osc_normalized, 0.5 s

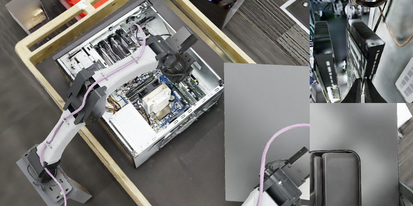R 487 -304 239, 36 -31 -88, -70 -71 -4, 75. L 559 162 119, 37 -24 -90, 93 5 37, 4. Camera 143 -144 1202, 23 26 -94, 75 -66 0

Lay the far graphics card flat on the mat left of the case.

[0.000, -0.003, 0.000, 0.000, 0.000, 0.000, 0.21, 0.004, 0.001, 0.014, 0.005, -0.007, 0.007, 1.00]
